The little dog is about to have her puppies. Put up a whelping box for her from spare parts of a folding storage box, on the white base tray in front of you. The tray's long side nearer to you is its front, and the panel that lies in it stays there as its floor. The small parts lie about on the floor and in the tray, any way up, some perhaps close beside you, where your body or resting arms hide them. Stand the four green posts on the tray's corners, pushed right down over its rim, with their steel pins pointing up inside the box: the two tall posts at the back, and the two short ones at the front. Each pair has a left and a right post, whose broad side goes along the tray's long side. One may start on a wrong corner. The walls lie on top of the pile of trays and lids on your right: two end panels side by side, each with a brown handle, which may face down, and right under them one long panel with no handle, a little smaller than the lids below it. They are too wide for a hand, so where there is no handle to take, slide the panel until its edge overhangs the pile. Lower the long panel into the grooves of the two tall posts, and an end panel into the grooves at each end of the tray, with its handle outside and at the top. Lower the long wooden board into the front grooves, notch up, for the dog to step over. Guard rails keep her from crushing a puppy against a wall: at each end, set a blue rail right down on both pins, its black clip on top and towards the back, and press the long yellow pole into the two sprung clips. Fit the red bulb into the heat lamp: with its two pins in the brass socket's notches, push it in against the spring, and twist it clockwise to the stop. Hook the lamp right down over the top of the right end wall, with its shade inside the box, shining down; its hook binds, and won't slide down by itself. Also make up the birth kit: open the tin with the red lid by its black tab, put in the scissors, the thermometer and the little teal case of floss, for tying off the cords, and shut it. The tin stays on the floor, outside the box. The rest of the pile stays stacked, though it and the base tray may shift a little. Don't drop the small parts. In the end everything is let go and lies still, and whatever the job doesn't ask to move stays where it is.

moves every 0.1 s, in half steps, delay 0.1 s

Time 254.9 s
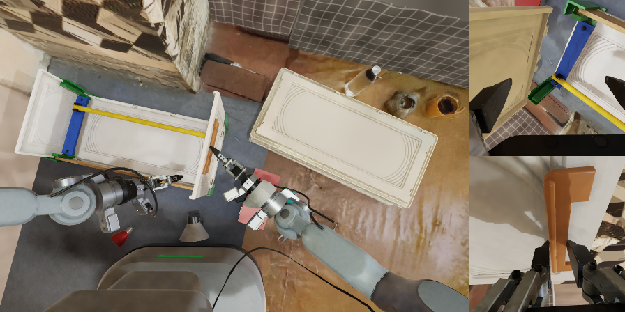C584 R482684278426502567499400502020e591618190 L452709256556581519420558487101e341588240

R499496503
R499496503
R499496503
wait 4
R497504495
R492510491498502501490
R493516490
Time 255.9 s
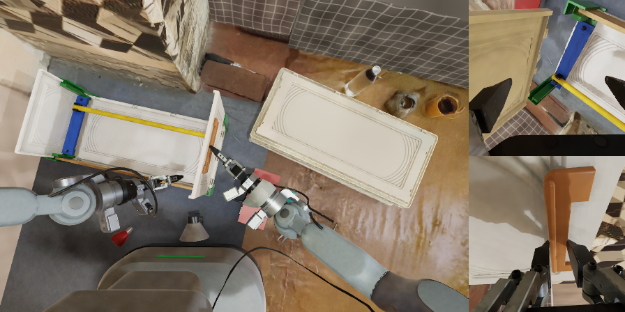C584 R482683278426501567499400500020e591619190 L452709256556581519420558487101e341588240

R495520489
R498518494
R499516496
R501512497
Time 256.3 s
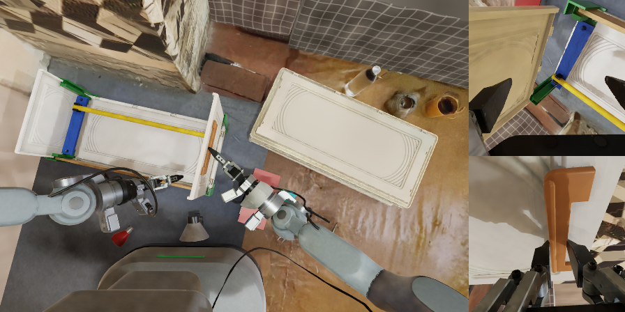C584 R481685277426501568500400501020e590621191 L452709256556581519420558487101e341588240

R502514496
R501514494
R499514496
R499512496
